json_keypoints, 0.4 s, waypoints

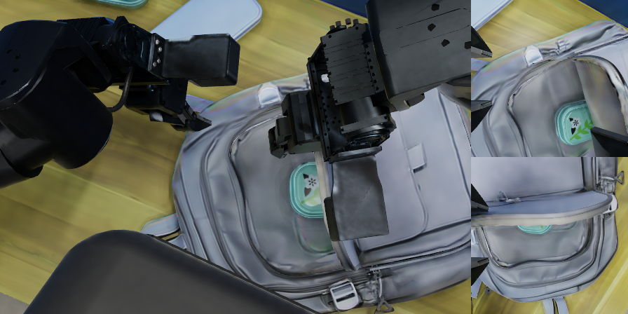R 311 -3 205, -9 7 -99, -54 84 11, 50. L 316 141 139, 16 -44 -88, -95 -32 0, 47. Camera 156 14 914, 15 7 -99, 43 -90 0
{"right": {"points": [321.7, -11.6, 324.2, 330.2, -32.6, 201.3, 292.4, 26.1, 208.7]}, "left": {"points": [297.2, 194.1, 245.5, 284.1, 130.2, 139.3, 347.4, 151.9, 139.6]}}

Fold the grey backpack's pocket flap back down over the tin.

{"right": {"points": [247.1, 18.6, 293.5, 282.6, -1.0, 175.0, 242.7, 58.8, 174.9]}, "left": {"points": [296.6, 193.1, 246.1, 283.6, 129.3, 140.0, 345.9, 150.4, 140.1]}}
